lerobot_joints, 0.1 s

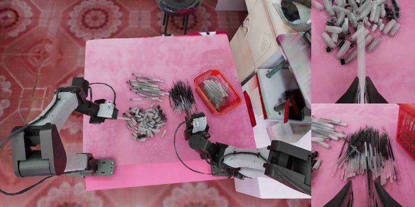R joints 67 79 7 37 45 30, 211 -120 53, 87 25 -42, 25 -97 -4, 26. L joints 4 88 47 -57 36 103, 213 222 66, -7 -60 -80, -99 12 0, 9. Camera 0 40 862, 33 -1 -94, 0 -100 1
{"right_j1.pos": 66.6, "right_j2.pos": 79.5, "right_j3.pos": 6.6, "right_j4.pos": 36.8, "right_j5.pos": 44.7, "right_j6.pos": 29.6, "right_grip.pos": 26, "left_j1.pos": 3.5, "left_j2.pos": 88.2, "left_j3.pos": 47.1, "left_j4.pos": -56.7, "left_j5.pos": 36.3, "left_j6.pos": 102.7, "left_grip.pos": 9}

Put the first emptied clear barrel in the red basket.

{"right_j1.pos": 65.0, "right_j2.pos": 74.0, "right_j3.pos": 7.0, "right_j4.pos": 30.7, "right_j5.pos": 36.1, "right_j6.pos": 21.5, "right_grip.pos": 26, "left_j1.pos": -4.2, "left_j2.pos": 85.5, "left_j3.pos": 44.6, "left_j4.pos": -51.6, "left_j5.pos": 37.0, "left_j6.pos": 93.5, "left_grip.pos": 0}
